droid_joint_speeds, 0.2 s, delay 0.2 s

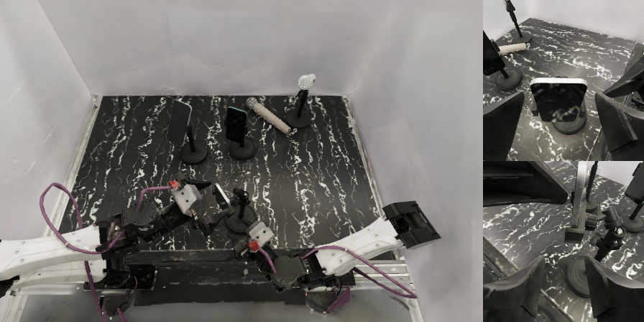R joints 106 51 13 35 68 -1, 88 -48 190, 78 62 -2, 62 -78 7, 51. L joints -72 47 30 14 -15 4, 143 7 266, 53 -84 -4, -84 -53 -8, 90. Camera -177 -42 939, 54 -3 -84, -2 -100 2

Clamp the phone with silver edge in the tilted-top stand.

[-0.01, 0.01, 0.00, 0.01, 0.00, 0.02, 0.43, -0.23, -0.32, 0.11, -0.41, -0.24, -0.02, 0.00]
